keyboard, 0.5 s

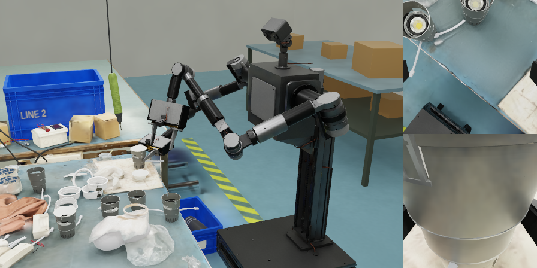R -287 816 1916, -56 23 -79, -81 1 58, 60. L -152 622 1590, -22 92 -34, -84 0 54, 82. Base. Head 8 40. Camera 870, 0 34 94, 100 0 0

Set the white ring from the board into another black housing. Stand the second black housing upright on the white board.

R> d18 r30 w17 i4 l4 z22
